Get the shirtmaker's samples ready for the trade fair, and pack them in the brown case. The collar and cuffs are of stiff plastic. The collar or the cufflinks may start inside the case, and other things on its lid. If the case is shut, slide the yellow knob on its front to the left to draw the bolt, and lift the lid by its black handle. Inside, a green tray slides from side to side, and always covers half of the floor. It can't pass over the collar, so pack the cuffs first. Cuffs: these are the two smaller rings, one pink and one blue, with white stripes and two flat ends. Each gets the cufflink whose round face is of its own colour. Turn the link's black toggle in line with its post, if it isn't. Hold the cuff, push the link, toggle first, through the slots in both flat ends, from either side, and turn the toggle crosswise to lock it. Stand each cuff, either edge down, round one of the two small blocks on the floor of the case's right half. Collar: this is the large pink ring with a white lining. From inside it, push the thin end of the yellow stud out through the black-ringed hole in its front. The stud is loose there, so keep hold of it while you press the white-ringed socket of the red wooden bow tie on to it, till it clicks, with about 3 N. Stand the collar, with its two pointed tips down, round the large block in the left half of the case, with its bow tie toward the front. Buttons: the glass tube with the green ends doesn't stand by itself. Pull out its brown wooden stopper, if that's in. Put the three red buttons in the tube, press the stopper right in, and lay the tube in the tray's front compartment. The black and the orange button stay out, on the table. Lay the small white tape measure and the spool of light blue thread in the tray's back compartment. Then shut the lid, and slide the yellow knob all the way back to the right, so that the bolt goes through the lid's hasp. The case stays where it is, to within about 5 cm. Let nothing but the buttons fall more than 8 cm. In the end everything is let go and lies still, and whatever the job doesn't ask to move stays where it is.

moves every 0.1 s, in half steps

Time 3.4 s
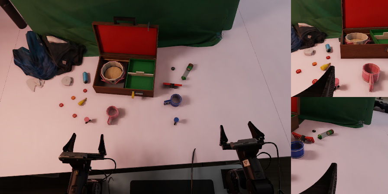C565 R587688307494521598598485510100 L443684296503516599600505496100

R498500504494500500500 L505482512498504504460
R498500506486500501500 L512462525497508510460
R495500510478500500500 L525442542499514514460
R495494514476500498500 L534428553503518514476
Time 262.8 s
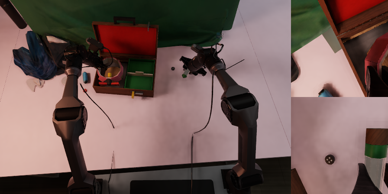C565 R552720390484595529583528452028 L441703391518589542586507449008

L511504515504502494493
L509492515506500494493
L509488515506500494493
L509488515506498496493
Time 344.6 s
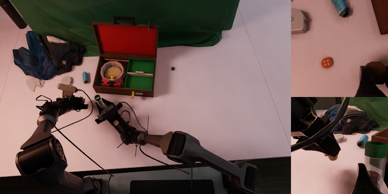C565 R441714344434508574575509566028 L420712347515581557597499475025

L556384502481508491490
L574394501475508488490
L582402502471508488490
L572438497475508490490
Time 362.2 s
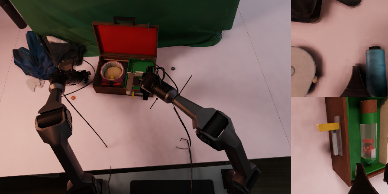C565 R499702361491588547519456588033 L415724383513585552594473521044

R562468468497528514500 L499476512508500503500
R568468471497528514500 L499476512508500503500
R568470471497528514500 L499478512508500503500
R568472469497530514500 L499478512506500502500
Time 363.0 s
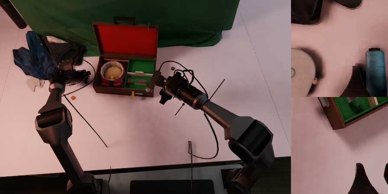C565 R523693349495590544552465578033 L415723384512584552594473521044

R565482465495528514500 L499478510506500502500
R567484465495530516500 L501478510506500502500
R571488463493530516500 L501478510506500502500
R567490463493530514500 L501478510506500502500
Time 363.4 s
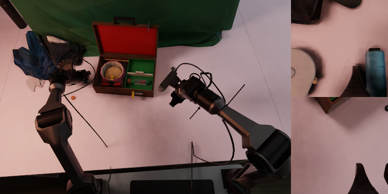C565 R535690344496591541566472569033 L415723384512584552594473521044

R569492463493530514500 L501478510506500502500
R573494459493532514500 L499478510506500502500
R571496461493530514500 L499480510506500502500
R571498459491530511500 L497482508506500502500
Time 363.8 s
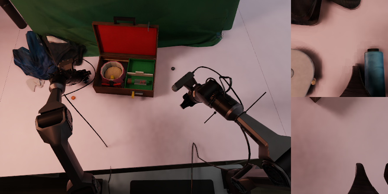C565 R547688338496592539579479558033 L415723384512584552594473521044

R573500457491532511500 L497482508
R571502459491530511500 L497482508
R573504457491530511500 L500482506
R573506455491530513500 L500482506
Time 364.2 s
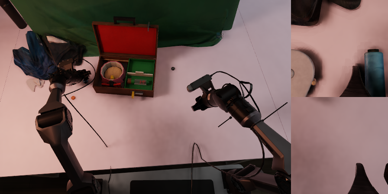C565 R559687332496593536589486544033 L415723384512584553594473521044

R569508457491530511500 L500482506
R567510459491528511500 L500484506
R561510462491526509500 L500484506
R555510466491522509500 L498486506
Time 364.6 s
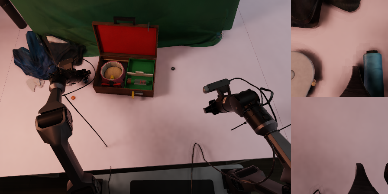C565 R570687327497594534596493529033 L415722384512584553594474521044

R544510469493518508500 L500488504
R528510476496510506500 L500488504
R524510480496508504500 L500488504
R521510482496506504500 L500488504
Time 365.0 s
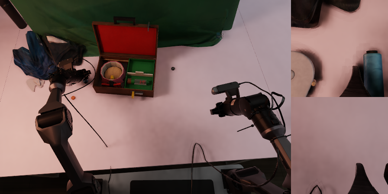C565 R576688324496595532598497521033 L415722384512584553594474521044

R519510483496506504500 L500488504
R517510483496506504500 L500490504
R515510485496506504500 L500494502
R515510485496506502500
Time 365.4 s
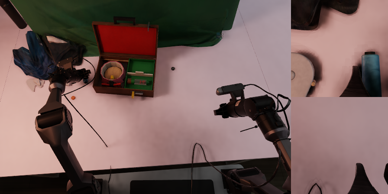C565 R579688322496595531598499517033 L415721385511583554594474520044

R515510485496506502500
R511508487
R507508488
R503508490
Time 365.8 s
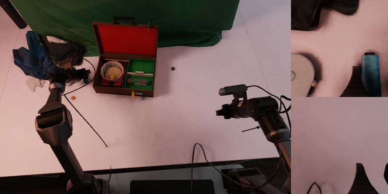C565 R581688321496595531599499515033 L415721385511583554594474520044

R501508492
R499506492
R498506494
R498506494
R498506494
R498506494
R498506494
R498506494
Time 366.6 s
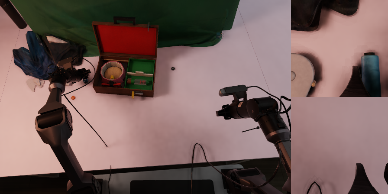C565 R581689321496595530599500515033 L415721385511583554594474521044

R500504496
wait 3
L500506498
L500512496
L500514494
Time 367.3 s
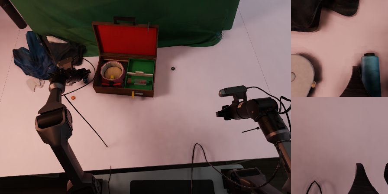C565 R581689320496595530599500515033 L415721385511583555594474520044

L503518492
L503520492
L503518492
L500514494
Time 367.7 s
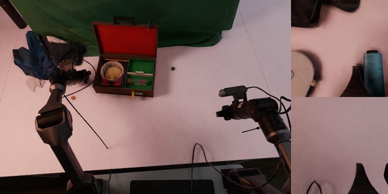C565 R581689320496595530599500515033 L415723384511583555594474520044

L500512494
L500510496
L500510496
L500508496
L500508496
L500508496
L500508496
L500510496
L500508496
L500508496
L500508496
L500508496
L500508496
L500508496
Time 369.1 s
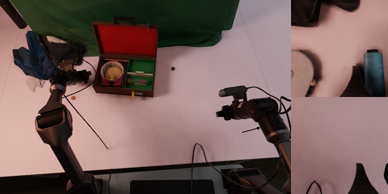C565 R581689320496595530599500515033 L415723384511583555594474520044

L500506496
L500504498
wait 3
L500504500498500500494
L500502500498500500494
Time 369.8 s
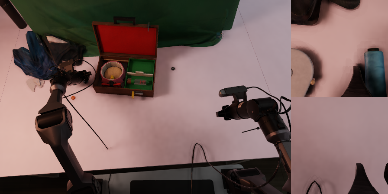C565 R581689320496595530599500515033 L415724384511583555594474520041

L500502500500500500488
L500502500500502500488
L500502500500502500488
L500502500500500500488
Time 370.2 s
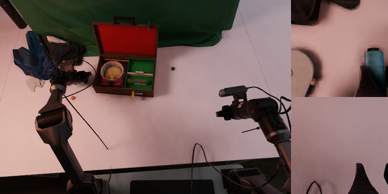C565 R581689320496595530599500515033 L416724384511583555594474520024

L500502500500500500488
L500502500498500500488
L500502500498500500494
L500502500500500500494
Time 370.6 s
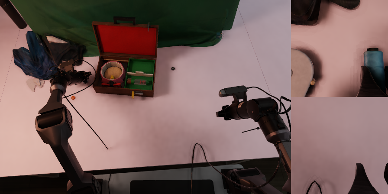C565 R581689320496595530599500515033 L416724384511583555594474520023

L500502500500500500494
L500502500500500500504
L500488500
L500474500
L508440505
L515406509500504500500
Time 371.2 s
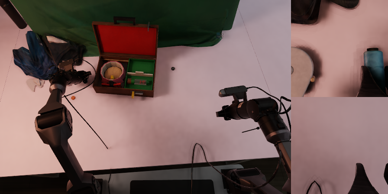C565 R581689320496595530599500515033 L416721384512584553594474520023

L543388519
L566384525502506500500
L583412520500506498500
L587436514500506498500
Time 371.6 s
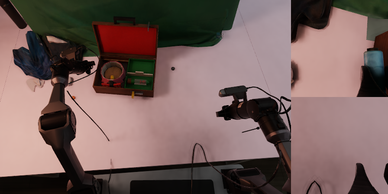C565 R581689320496595530599500515033 L426706388514583554595474517023

L579452510
L579462510500504500500
L581466512
L581468512
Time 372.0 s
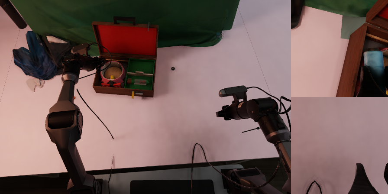C565 R581689320496595530599500515033 L440702389515584553595473515023

L583474510502502500500
L584480508
L582486508
L584492508502502500500
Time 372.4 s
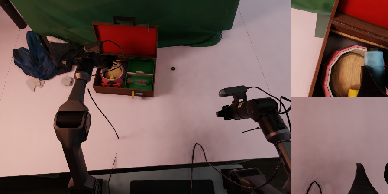C565 R581689320496595530599500515033 L455700391516583553596473513023

L584498508
L581500510
L581502510
L583502510502500500500
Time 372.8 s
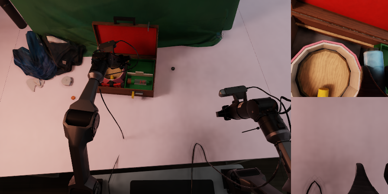C565 R581689320496595530599500515033 L469701391517584552596474512023

L568502509
L558506508
L548510508
L542512505
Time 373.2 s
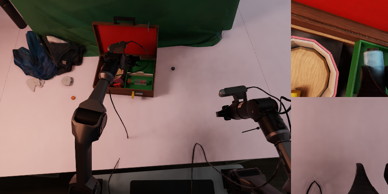C565 R581689320496595530599500515033 L479704392517583552596473511023

L530516506
L516516505
L507514509
L503512510
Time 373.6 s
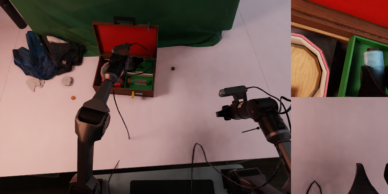C565 R581689320496595530599500515033 L482707392517584552596474511023

L502516506
L502514504
L502514502
L502514504
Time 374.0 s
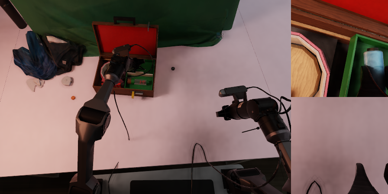C565 R581689320496595530599500515033 L483709392517583552596474512023

L500514504
L500510504
L500504502
hold
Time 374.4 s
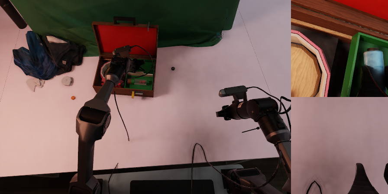C565 R581689320496595530599500515033 L483711392517584552596474512023

hold
hold
hold
hold
hold
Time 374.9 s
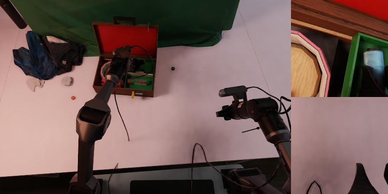C565 R581689320496595530599500515033 L483711392516583553596474512023

hold
L500500502500502500514
L500500502500502500514
L500500502500502500509
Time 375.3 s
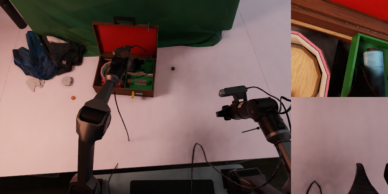C565 R581689320496595530599500515033 L483711392516583553596474512035

hold
hold
hold
hold
hold
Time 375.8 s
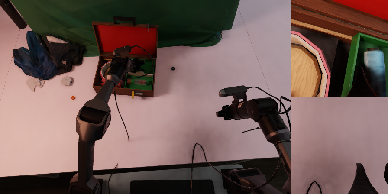C565 R581689320496595530599500515033 L483711392516583553596474511035

L498484496
L497468492
L475452484502498500500
L454436477502498502500
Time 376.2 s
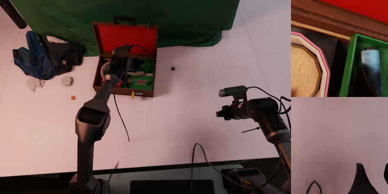C565 R581689320496595530599500515033 L482707391516583553596474510035

L430448475500500506500
L414470476497498508500
L408488475497500510500
L433498479498500506500
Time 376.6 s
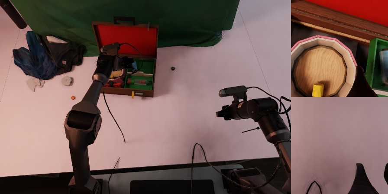C565 R581689320496595530599500515033 L469702389513584553597478511035

L435496481498500506500
L429492485500498506500
L419492482501500508500
L435492485
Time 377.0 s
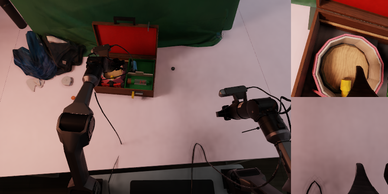C565 R581689320496595530599500515033 L457702386510584553598482511035

L433496485502500506500
L427498485502498506500
L419500482502500506500
L435498485
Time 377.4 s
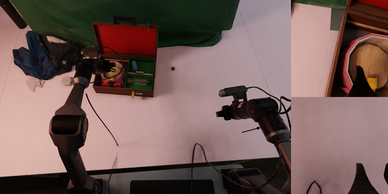C565 R581689320496595530599500515033 L445702384507585553598485511035

L433500485502500504500
L429504485502498506500
L421506482501500508500
L437504485502500506500
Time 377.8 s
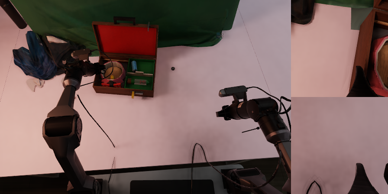C565 R581689320496595530599500515033 L434703382504585553599489511035

L435506485502500506500
L429510485502498506500
L421514482502500506500
L439510485
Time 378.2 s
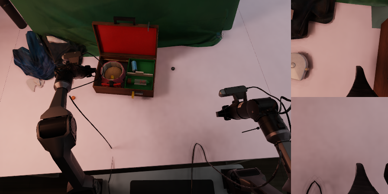C565 R581689320496595530599500515033 L422705380501585553599492511035

L437512485502498506500
L433518485502498506500
L423526482501500508500
L439524483
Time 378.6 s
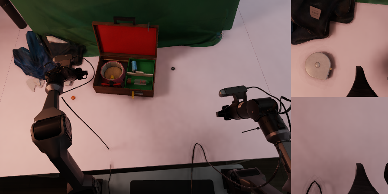C565 R581689320496595530599500515033 L411707378498584555599496510035

L439528483498498504500
L441530484498498504500
L445532486
L449528488500500504500
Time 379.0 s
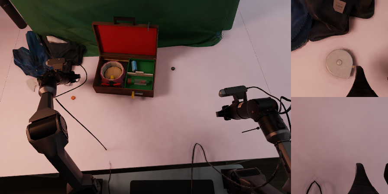C565 R581689320496595530599500515033 L402711376496584555599498510035

L459524489
L469520490
L475518490500498502500
L480516493
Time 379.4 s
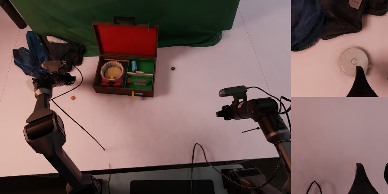C565 R581689320496595530599500515033 L396713375494583555599500510035

L482516493
L485516491
L483516491
L482516493498498500500
